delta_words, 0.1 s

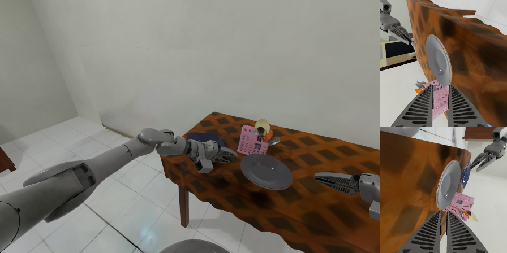R 523 493 428, -51 42 75, -46 -87 17, 12. L 197 495 550, 86 44 25, -48 86 18, 35. Base. Camera 603, 0 51 86, 100 0 0

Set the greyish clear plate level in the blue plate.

R right 0 open 1 L right 0 tipaway 0 open 1 B509495508
